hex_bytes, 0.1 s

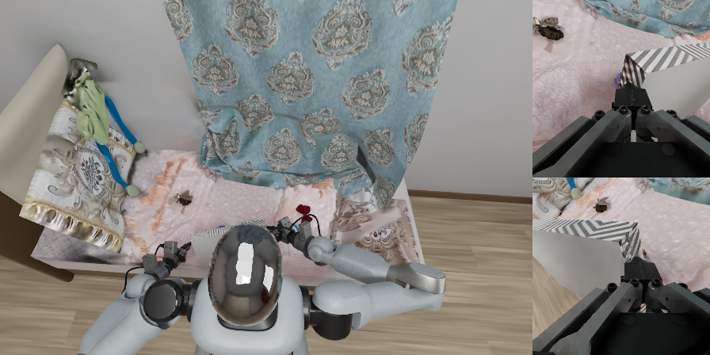R 36 1198 501, -67 54 51, 73 34 59, 0. L -299 1199 424, 37 54 76, 92 -33 -21, 0. Camera 1390, 2 84 54, 100 -3 0

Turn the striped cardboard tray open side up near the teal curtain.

7DC7C579E8008837AAFFF7D28457A17F6875859FFF
